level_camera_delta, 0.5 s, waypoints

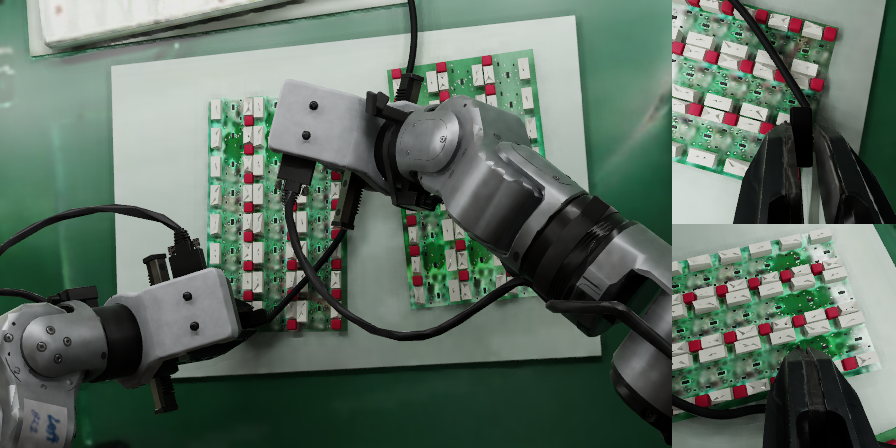R -193 851 157, -69 71 16, 23 1 97, 0. L -254 847 32, 56 82 15, 27 -1 -96, 11. Camera 873, -21 97 12, 98 21 0

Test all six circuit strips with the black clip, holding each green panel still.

R515479494499501497514 L482475496500492501489
